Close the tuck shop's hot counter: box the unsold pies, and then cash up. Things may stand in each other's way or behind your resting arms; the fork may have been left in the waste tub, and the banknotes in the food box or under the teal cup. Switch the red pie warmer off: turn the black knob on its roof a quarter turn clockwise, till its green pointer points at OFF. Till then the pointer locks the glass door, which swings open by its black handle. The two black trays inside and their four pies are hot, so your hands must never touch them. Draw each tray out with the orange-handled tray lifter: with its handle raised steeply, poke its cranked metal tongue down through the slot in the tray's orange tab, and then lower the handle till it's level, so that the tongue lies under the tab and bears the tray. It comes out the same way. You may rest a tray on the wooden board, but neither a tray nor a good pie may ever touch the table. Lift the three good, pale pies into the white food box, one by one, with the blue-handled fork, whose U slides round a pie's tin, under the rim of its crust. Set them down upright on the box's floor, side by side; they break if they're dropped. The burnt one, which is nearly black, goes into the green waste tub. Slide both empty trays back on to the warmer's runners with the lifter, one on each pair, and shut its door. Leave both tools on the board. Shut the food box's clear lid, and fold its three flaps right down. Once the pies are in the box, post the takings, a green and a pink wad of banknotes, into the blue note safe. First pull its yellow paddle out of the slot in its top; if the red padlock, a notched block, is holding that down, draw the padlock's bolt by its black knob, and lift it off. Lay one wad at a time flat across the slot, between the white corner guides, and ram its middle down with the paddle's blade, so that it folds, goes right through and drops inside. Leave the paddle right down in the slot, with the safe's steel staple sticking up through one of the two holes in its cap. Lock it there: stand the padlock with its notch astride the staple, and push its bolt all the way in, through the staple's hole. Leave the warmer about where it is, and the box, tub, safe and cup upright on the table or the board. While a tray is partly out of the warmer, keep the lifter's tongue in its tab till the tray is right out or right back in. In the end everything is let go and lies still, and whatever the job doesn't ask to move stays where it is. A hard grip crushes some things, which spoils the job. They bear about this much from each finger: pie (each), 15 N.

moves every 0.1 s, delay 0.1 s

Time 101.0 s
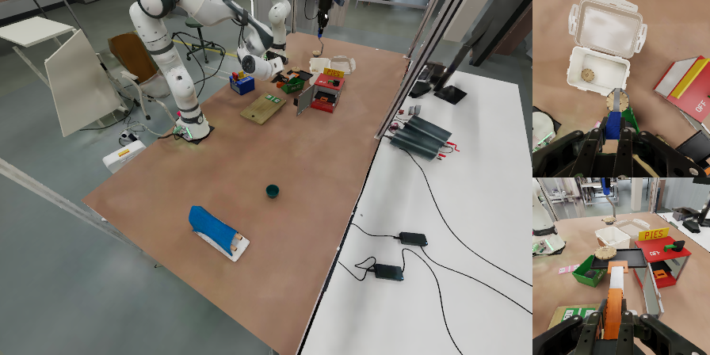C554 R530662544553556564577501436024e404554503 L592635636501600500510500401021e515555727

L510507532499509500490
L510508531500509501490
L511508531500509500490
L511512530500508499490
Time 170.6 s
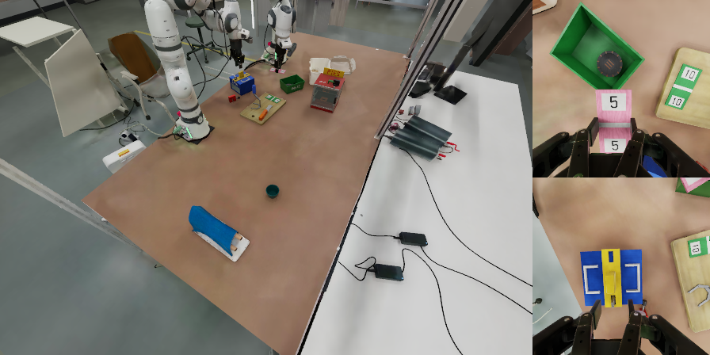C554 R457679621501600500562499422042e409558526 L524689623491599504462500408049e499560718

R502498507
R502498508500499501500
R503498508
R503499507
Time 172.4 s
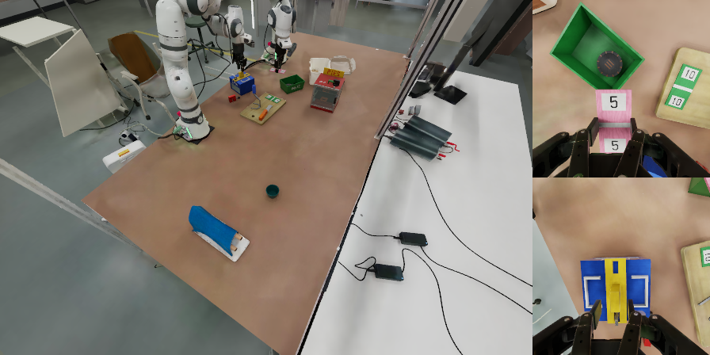C554 R459689626500600499563500423042e420562531 L524689623491599504462500408049e499560718

R500523500
R501513500
R501504500
R500497500501499500460
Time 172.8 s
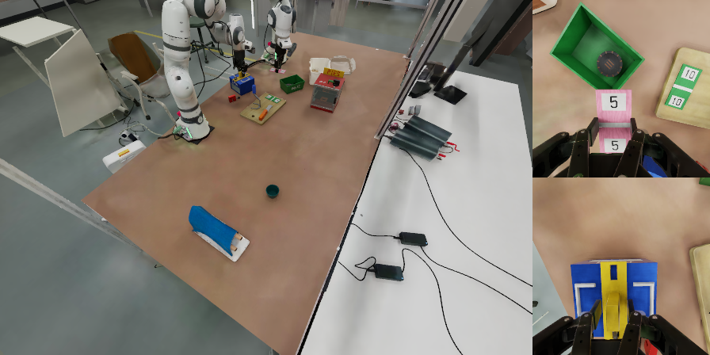C554 R460697626500600500563500423042e425565533 L524689623491599504462500408049e499560718

R499498499500499500460
R499499499500500500461
R500499499500500500470
R500499499500500500479
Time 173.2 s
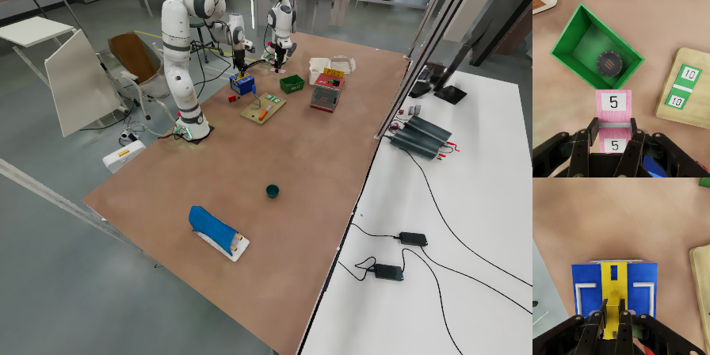C554 R460697626500600500564500423017e425564533 L524689623491599504462500408049e499560718

R500499499500500500483
R499499500500500500483
R499499500500500500483
hold
hold
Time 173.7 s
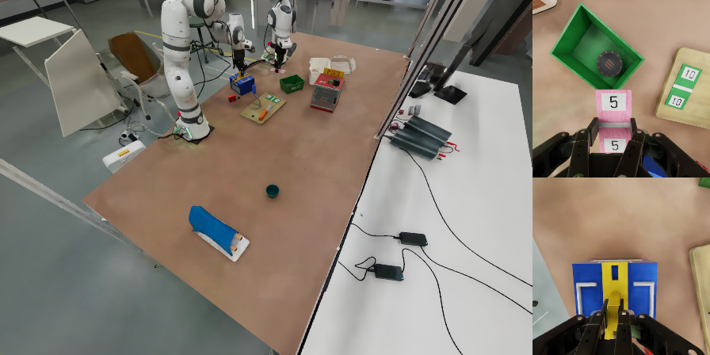C554 R459697626500600500564500423016e423563532 L524689623491599504462500408049e499560718

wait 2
R500484500
R500469500
R500457500
R499460500
R499464500
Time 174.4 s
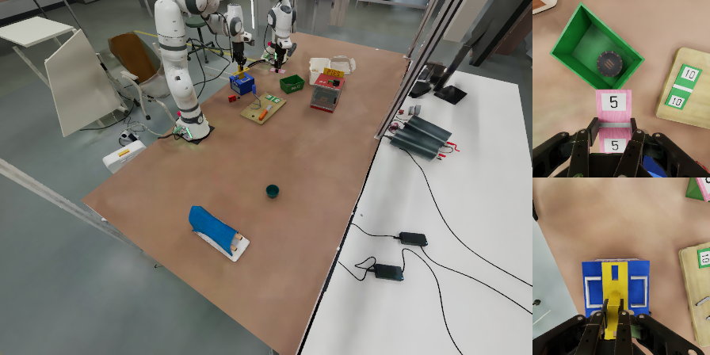C554 R459682626501600500564499423016e416560529 L524689623491599504462500408049e499560718

R500463499
R499477500
R499493500
R501506500
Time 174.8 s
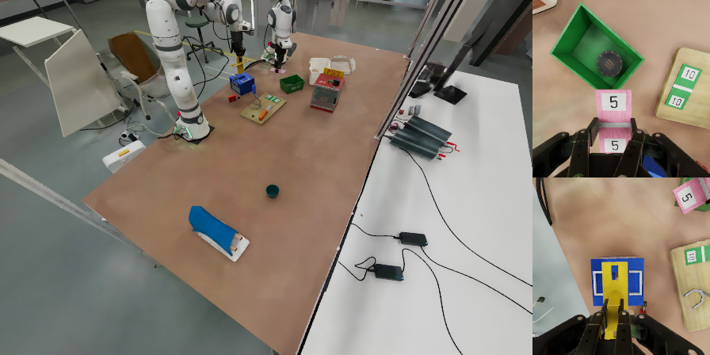C554 R459672626500600499564499423016e410558526 L524689623491599504462500408049e499560718

R503503501
R502499501
hold
hold
